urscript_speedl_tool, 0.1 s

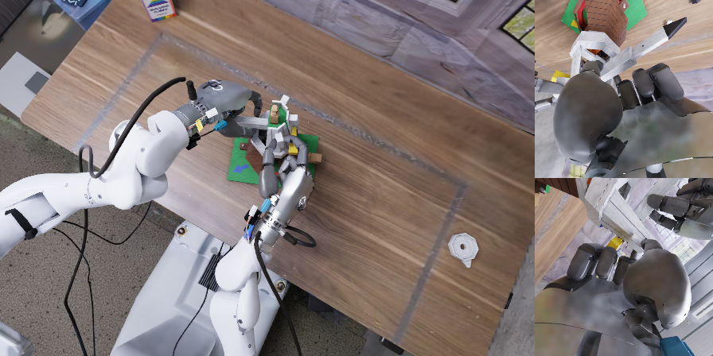R 26 668 237, -26 14 96, -96 4 -27, 12, tips -32 -156 234, -32 -174 235, -13 -152 139, 9 -147 136, 26 -157 126. L -29 709 293, 38 93 -4, 15 -2 99, 27, tips -35 140 238, -35 175 237, -12 143 142, 9 141 144, 23 151 131. Camera 956, 0 97 23, 100 0 0

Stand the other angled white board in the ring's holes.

speedl(in_tool([0.005, -0.001, 0.001, 0.00, -0.05, -0.01]), a=5) # right
rq_move(184) # right
set_thumb([-0.028, 0.051, 0.021]) # right
set_index([-0.016, -0.049, 0.018]) # right
set_middle([0.000, 0.000, 0.000]) # right
set_ring([0.000, 0.000, 0.000]) # right
set_little([0.000, 0.000, 0.000]) # right
speedl(in_tool([0.000, 0.000, 0.000, 0.00, 0.00, 0.00]), a=5) # left
rq_move(176) # left
set_thumb([0.000, 0.000, 0.000]) # left
set_index([0.000, 0.000, 0.000]) # left
set_middle([0.000, 0.000, 0.000]) # left
set_ring([0.000, 0.000, 0.000]) # left
set_little([0.000, 0.000, 0.000]) # left
